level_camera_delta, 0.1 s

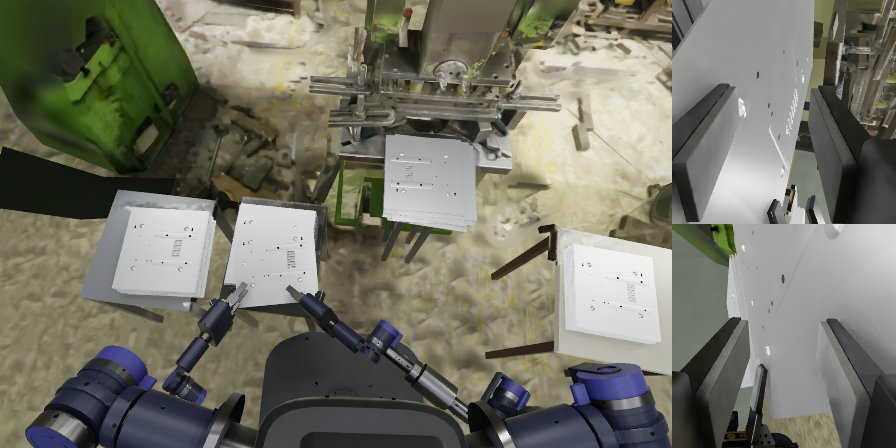R -112 1215 251, -71 36 61, 28 93 -23, 30. L -263 1216 260, 47 26 84, 13 -96 23, 30. Camera 1347, 2 93 36, 100 -2 0

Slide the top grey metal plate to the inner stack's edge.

R499501497500500500501 L499501499499500500501
